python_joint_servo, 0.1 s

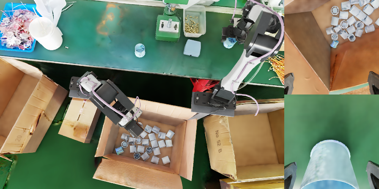R joints -13 113 72 -49 0 -13, 336 -382 750, 0 0 -100, 0 -100 0, 86. L joints -126 130 40 0 0 -95, -146 110 579, 0 1 -100, -52 -86 -1, 88. Camera -252 17 1702, 24 3 -97, 13 -99 0
right.servo_j([-0.219, 1.964, 1.250, -0.862, -0.005, -0.218])
right.gripper.move(0.086)
left.servo_j([-2.205, 2.263, 0.695, -0.007, 0.000, -1.657])
left.gripper.move(0.088)

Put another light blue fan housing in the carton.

right.servo_j([-0.216, 1.974, 1.242, -0.845, -0.004, -0.215])
right.gripper.move(0.075)
left.servo_j([-2.152, 2.075, 0.638, -0.148, -0.002, -1.641])
left.gripper.move(0.089)
